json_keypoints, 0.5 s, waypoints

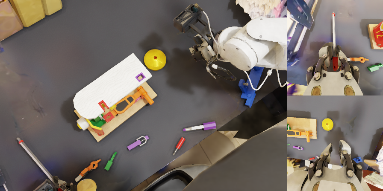R 429 -284 178, 49 9 -87, 17 -99 0, 20. L 353 262 64, 84 13 -52, 14 -99 -1, 6. Camera 208 46 1001, 22 -15 -96, -56 -83 0
{"right": {"points": [370.2, -294.1, 281.7, 425.5, -264.1, 177.5, 432.3, -303.7, 177.6]}, "left": {"points": [251.4, 247.2, 126.6, 354.4, 249.2, 63.7, 350.7, 275.4, 64.0]}}

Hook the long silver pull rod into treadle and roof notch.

{"right": {"points": [370.2, -294.0, 281.3, 425.5, -263.9, 177.3, 432.4, -303.6, 177.2]}, "left": {"points": [253.7, 246.6, 135.4, 356.4, 251.3, 72.8, 353.6, 271.1, 72.9]}}
